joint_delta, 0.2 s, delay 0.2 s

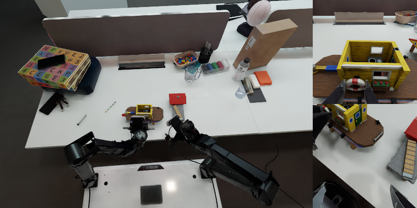R joints 41 45 27 -24 5 3, 209 -140 121, 59 44 -68, 59 -81 -1, 87. L joints -63 100 34 42 -54 -19, 298 36 98, 96 -9 -27, -9 -100 -1, 25. Camera -124 -36 981, 50 -3 -87, -7 -100 -1

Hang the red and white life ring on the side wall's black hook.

R500500500500500500501 L505510507507509499489
